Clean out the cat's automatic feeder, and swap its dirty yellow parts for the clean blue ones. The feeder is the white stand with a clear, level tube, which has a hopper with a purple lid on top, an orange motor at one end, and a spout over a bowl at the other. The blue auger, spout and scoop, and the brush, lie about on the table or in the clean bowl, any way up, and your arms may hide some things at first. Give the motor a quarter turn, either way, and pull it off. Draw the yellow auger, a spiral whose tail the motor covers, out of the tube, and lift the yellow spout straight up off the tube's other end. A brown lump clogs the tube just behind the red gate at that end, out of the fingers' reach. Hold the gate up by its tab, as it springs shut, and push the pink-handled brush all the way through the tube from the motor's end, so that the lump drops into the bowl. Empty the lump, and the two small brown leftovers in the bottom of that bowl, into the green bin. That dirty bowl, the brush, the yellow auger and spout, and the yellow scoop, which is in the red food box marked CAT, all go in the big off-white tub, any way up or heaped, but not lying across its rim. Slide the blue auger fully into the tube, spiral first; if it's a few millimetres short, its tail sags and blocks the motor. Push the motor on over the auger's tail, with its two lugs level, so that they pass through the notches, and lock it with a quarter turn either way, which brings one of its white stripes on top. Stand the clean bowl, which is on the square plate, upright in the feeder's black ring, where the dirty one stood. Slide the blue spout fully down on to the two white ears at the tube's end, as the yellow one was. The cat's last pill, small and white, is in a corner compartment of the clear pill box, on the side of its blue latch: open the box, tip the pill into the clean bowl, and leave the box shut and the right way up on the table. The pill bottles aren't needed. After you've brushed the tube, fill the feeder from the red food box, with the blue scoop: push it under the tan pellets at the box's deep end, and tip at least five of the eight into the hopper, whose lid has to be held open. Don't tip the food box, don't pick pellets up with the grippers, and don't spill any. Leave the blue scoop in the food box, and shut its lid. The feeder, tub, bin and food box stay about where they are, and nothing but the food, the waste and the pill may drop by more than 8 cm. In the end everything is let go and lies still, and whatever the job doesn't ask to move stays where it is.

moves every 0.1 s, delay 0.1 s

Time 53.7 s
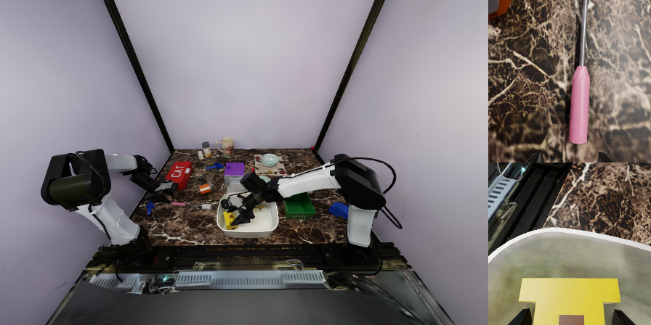C541 R482643326427563473468503595059 L404653356549587496492500400041

R508498501 L515519492499503497500
R515490503 L514517494499502497500
R521483506501508498500 L512512494498501497500
R525475507502514499500 L510508494498500497500
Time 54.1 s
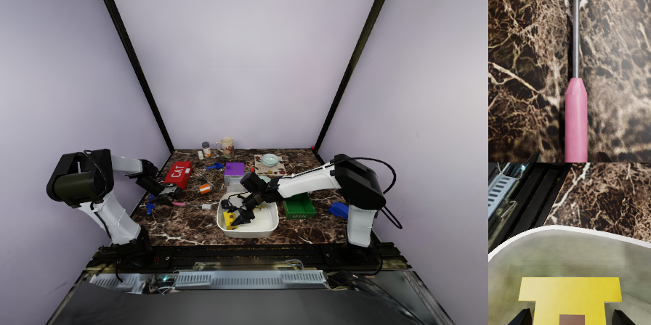C541 R483644326428564473468504595059 L406658356548587495489501401041

R524470512503521501500 L508504493498500497500
R519468516503526503500 L507502492497499497500
R514471519503529504500 L507501491497500497500
R512475520503530503500 L507501491496500497500
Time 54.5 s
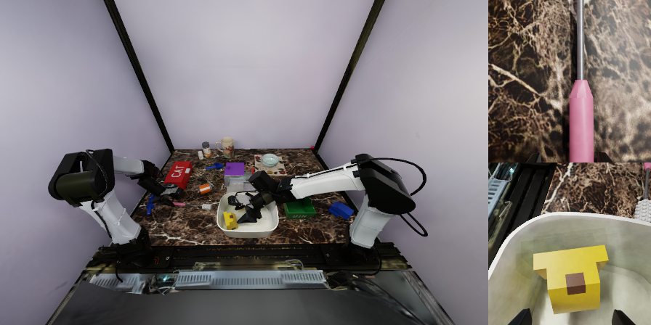C541 R491638329424565489487502599059 L406659356548588496489502401041

R511474521503530504500 L507501491496500497500
R511471522503531504500 L507501491496500497500
R513469525504531505493 L507501491496500497500
R513469526504532505493 L508501491496500497500
